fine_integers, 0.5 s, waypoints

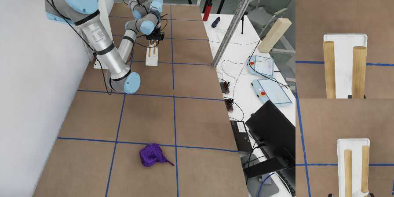R 415 -69 267, 1 26 -97, -100 1 0, 59. L 417 25 203, 0 -25 -97, 100 0 0, 16. Camera 424 -1127 1005, -3 57 -82, 100 6 1
41542,-6867,26700,-20652,20943,2701,5880,41698,2532,20320,20798,20898,-2674,1629

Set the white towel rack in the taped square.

41719,-5074,21224,-20634,20930,2697,5877,41681,2131,20424,21016,20691,-2695,1
